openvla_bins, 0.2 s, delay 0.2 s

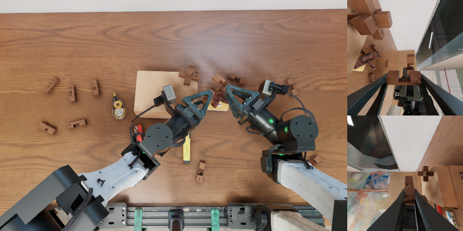R 146 -66 535, -70 -69 18, 2 24 97, 18. L 87 -44 544, 72 -67 20, 2 -26 -96, 61. Camera 705, -1 -25 -97

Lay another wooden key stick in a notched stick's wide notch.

128 128 128 129 128 128 0 128 128 128 128 127 128 57
